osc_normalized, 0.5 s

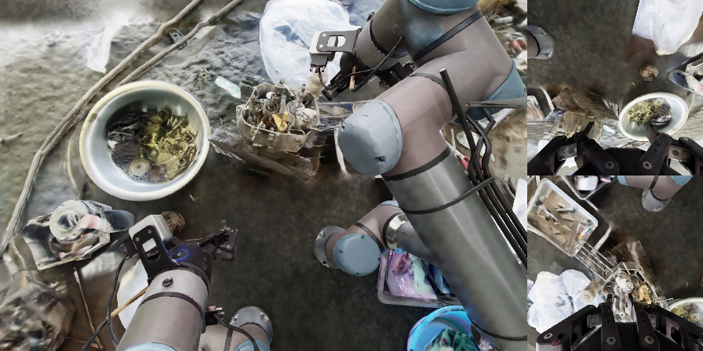R 374 -386 398, 17 -2 -99, -5 100 -3, 29. L 335 37 409, 38 -27 -89, 60 80 1, 87. Camera 277 -51 899, 10 -16 -98, -67 -74 5

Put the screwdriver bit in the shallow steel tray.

[-0.187, 0.041, -0.477, -0.157, -0.020, 0.538, 0.35, 0.000, 0.000, 0.000, 0.000, 0.000, 0.000, -1.00]
